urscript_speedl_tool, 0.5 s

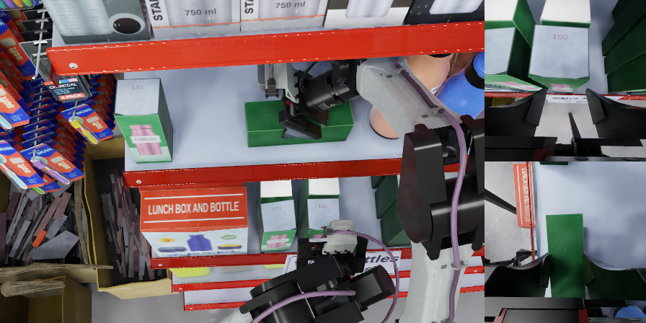R 78 836 425, -72 70 1, -2 -4 100, 58. L 178 1092 256, -4 45 89, 100 -1 5, 86. Camera 884, 0 93 38, 100 0 0

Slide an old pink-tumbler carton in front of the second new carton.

speedl(in_tool([0.055, 0.001, -0.054, -0.42, 0.01, -0.40]), a=5) # right
rq_move(190) # right
speedl(in_tool([0.059, -0.005, -0.066, 0.00, -0.23, 0.02]), a=5) # left
rq_move(1) # left
